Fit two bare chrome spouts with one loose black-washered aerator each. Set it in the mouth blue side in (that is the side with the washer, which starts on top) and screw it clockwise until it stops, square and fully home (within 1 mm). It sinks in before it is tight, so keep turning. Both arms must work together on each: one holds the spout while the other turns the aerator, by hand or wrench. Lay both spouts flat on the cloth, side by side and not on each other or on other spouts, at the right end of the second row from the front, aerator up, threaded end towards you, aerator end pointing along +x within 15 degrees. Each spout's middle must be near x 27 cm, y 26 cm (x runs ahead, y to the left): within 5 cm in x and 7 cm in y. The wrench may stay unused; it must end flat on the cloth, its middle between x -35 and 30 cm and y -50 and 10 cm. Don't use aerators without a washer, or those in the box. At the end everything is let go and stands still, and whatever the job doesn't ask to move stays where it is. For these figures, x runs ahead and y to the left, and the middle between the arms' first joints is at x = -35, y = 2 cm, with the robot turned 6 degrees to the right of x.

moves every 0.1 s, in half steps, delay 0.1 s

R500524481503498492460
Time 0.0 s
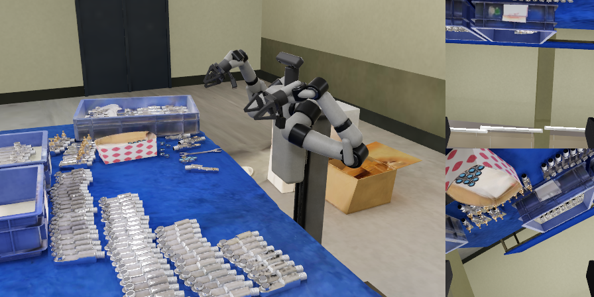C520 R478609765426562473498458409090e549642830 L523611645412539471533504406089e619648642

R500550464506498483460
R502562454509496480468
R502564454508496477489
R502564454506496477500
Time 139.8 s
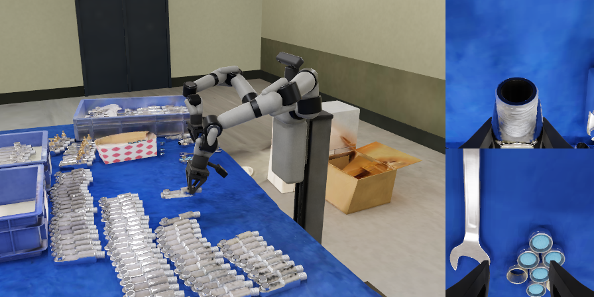C520 R469677754499600501544501410039e513610819 L470677626471595492525499403028e555592641

L487506466502480501490
L486502474502484501490
L488496487500492500490
L489496494500494500490
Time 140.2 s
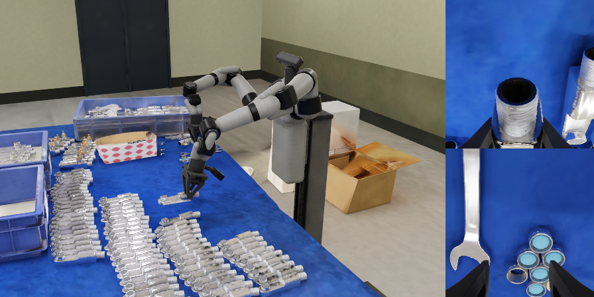C520 R469677754499600501544501410039e513610819 L468679620472595488537499407028e552595641

L490498492502494501490
L490498486502492501490
L492500487500492500490
L491500490500494500490
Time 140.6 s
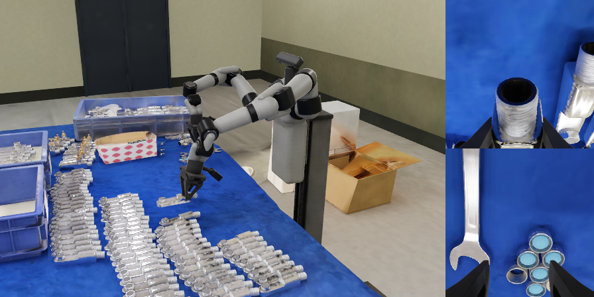C520 R469677754499600501544501410039e513610819 L467679618473595487541499409028e551596641

L489498490501494503490
L492496493
L497496497
L497494501
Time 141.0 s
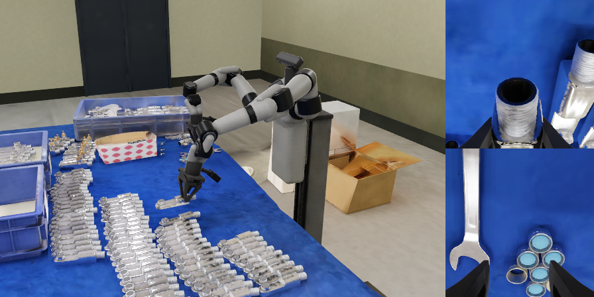C520 R469677754499600501544501410039e513610819 L466680616473595486544499410028e549597641

L497494501
L497494501
L497494501
L496494501
L496494501
L498494499
hold
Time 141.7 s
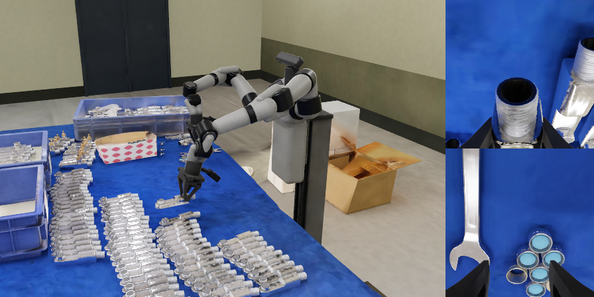C520 R469677754499600501544501410039e513610819 L466679616473595487544500410028e549597642

hold
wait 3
L499512496
L496524492501500498490
L499538491
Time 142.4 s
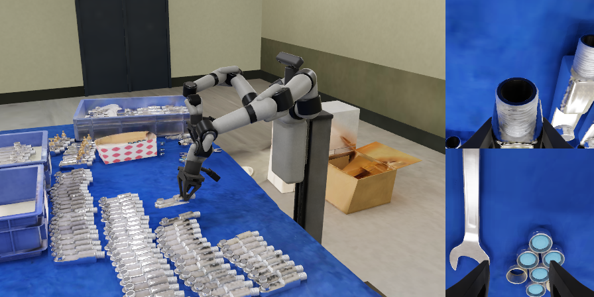C520 R469677754499600501544501410039e513610819 L465679616472595486544500410028e549597642

L500546500
L501544504
L499536497
L499526496
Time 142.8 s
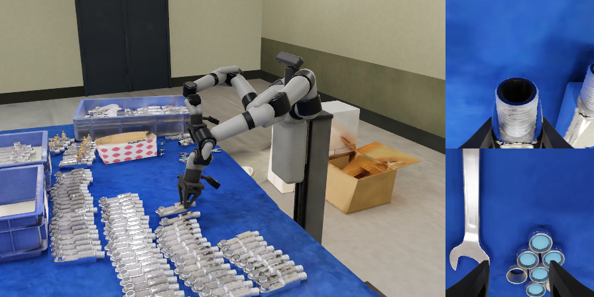C520 R469677754499600501544501410039e513610819 L466687616474596487544500410028e547601642

L499522496
L499518497
L499514497
L499508497
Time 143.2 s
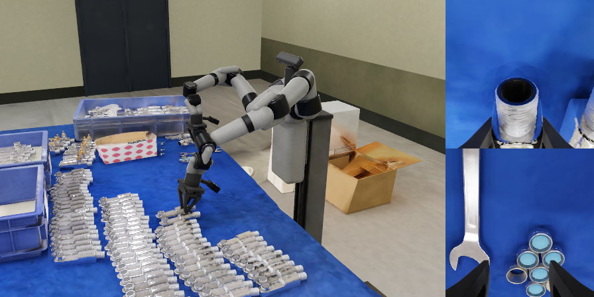C520 R469677754499600501544501410039e513610819 L466691616474596487544500410028e546603641

L499506497
L499506497500500500514
L499506497500500500509
L501504498500500500507
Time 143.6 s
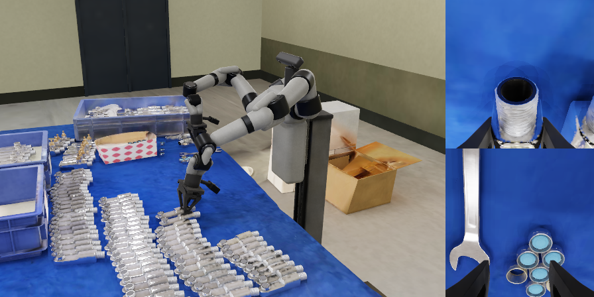C520 R469677754499600501544501410039e513610819 L465691615474596487544500410033e546603642

L503506499
L503506499
L503504499
L503480499
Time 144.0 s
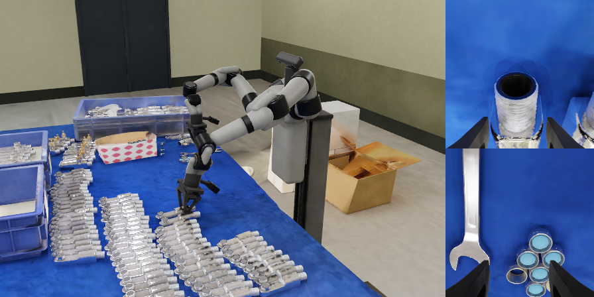C520 R469677754499600501544501410039e513610819 L465691615473596487544500410037e546603642

L504454499
L505426504e527468489
L510410502e534460487
L510446502
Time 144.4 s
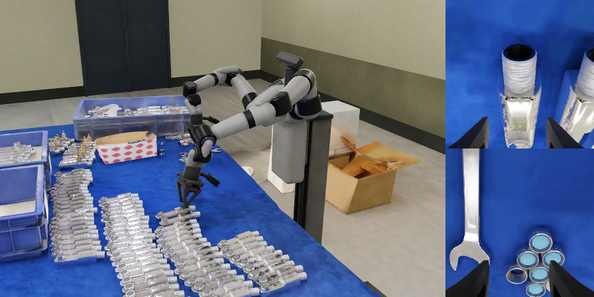C520 R469677754499600501544501410039e513610819 L465681616473595487544500410037e548600641

L508480496
L506504502
L505506504
L505506504
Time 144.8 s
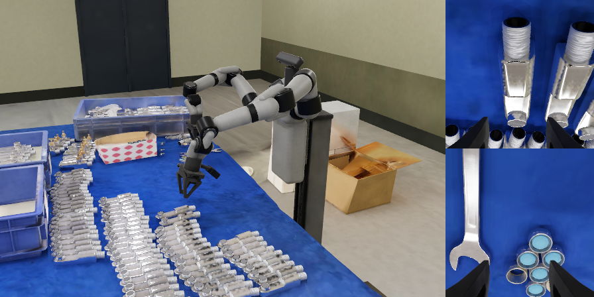C520 R469677754499600501544501410039e513610819 L465675615472595486545500410037e551597640

L505504504
L503504503
L503502503
hold
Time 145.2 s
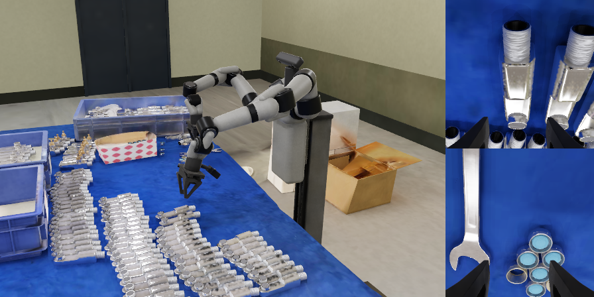C520 R469677754499600501544501410039e513610819 L466676615472595486544500410037e551597640

hold
hold
hold
hold
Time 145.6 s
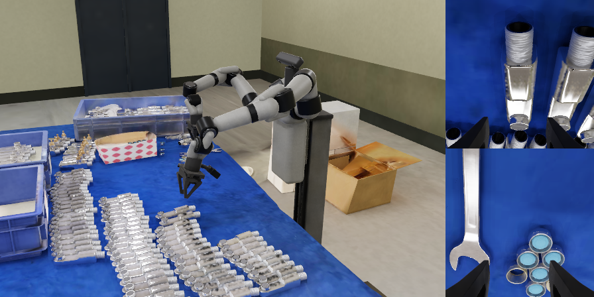C520 R469677754499600501544501410039e513610819 L466676616472595487544500410037e551597640

hold
hold
hold
hold
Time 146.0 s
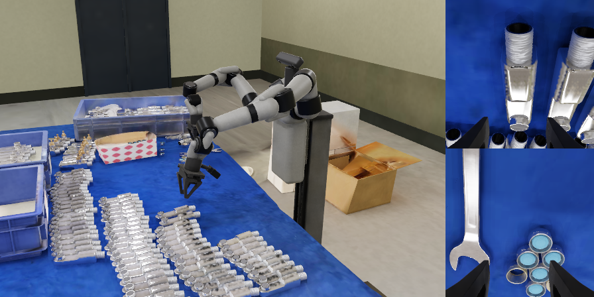C520 R469677754499600501544501410039e513610819 L466676616473595487544500410037e551597640

hold
hold
hold
hold
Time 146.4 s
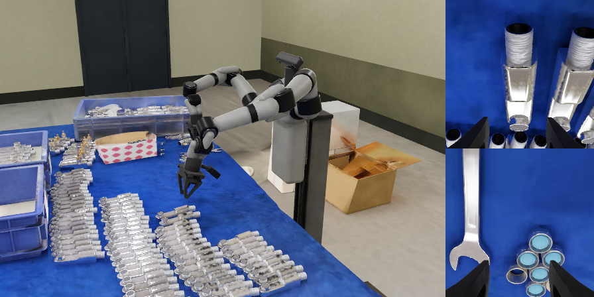C520 R469677754499600501544501410039e513610819 L466676616473595487544500410037e551597640

hold
hold
hold
hold
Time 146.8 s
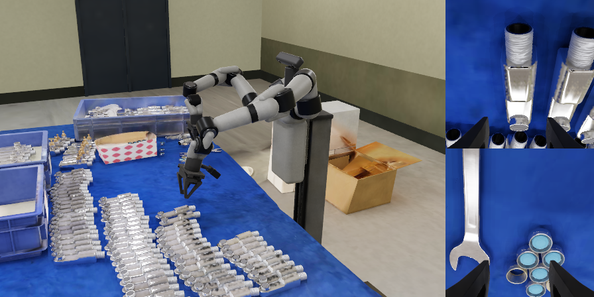C520 R469677754499600501544501410039e513610819 L466676616473595487544500410037e551597640

done
